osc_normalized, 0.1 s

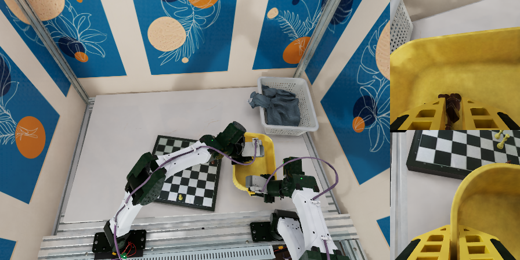R 142 -209 103, 26 70 -67, 96 -15 22, 5. L 270 -234 140, 9 -77 -63, -96 10 -25, 11. Camera -138 4 954, 55 -1 -83, -5 -100 -2

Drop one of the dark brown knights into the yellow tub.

[0.000, 0.000, 0.000, 0.000, 0.000, 0.000, 1.00, 0.000, 0.000, 0.000, 0.000, 0.000, 0.000, 1.00]
